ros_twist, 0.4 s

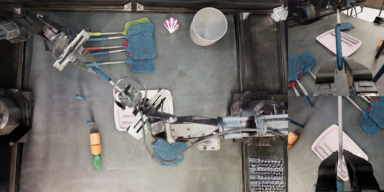R 35 -19 164, 28 33 -90, 77 -64 0, 7. L 160 127 118, -61 -75 -27, -77 63 0, 11. Camera 0 -9 854, 10 -4 -99, 1 -100 4

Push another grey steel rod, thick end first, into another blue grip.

right_twist: {linear: {x: 0.000, y: 0.000, z: 0.000}, angular: {x: 0.00, y: 0.00, z: 0.00}}
right_gripper: {position: 0.000}
left_twist: {linear: {x: -0.001, y: -0.002, z: 0.010}, angular: {x: 0.00, y: 0.00, z: 0.00}}
left_gripper: {position: 0.000}
